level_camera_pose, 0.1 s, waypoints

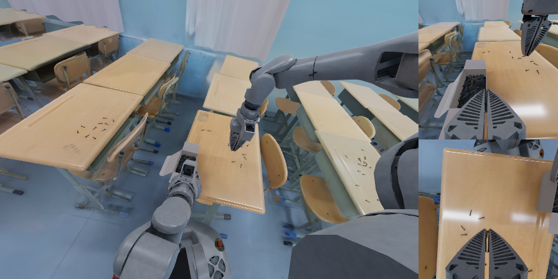R 208 535 473, 1 100 -1, -100 1 7, 5. L 23 558 344, 14 60 79, 98 0 -18, 2. Base. Head -18 48. Camera 613, 12 72 69, 99 -17 0
R552634368501600499400501507005 L506639336514560579598500482002 B500500500 E500500

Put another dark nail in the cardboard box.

R551631369500600499400500510000 L506639336514560579598501483000 E504498
